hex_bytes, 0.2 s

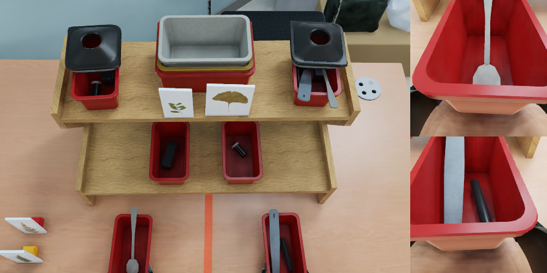R 183 990 142, 0 26 97, 100 0 0, 75. L -179 991 138, -1 28 96, 100 1 1, 74. Camera 1019, 0 90 45, 100 0 0

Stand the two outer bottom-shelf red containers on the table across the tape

8087F78108087F37FB0007FB80A7FF7E97FE806000
